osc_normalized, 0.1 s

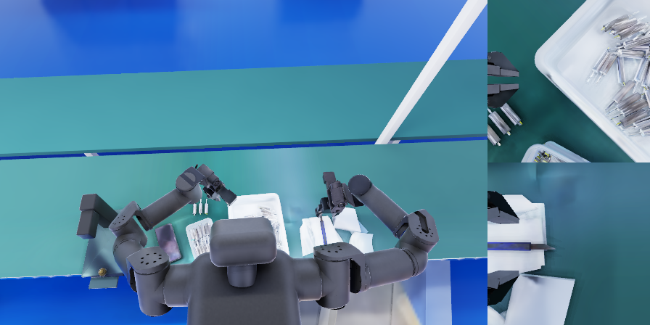R 331 -369 94, 0 1 -100, 0 -100 -1, 58. L 426 104 115, 4 -10 -99, -72 69 -10, 9. Camera -119 -12 1290, 52 0 -85, -4 -100 -2

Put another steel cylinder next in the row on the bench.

[0.000, 0.000, 0.000, 0.000, 0.000, 0.000, -0.10, -0.071, -0.109, 0.002, -0.015, -0.041, 0.229, 0.83]
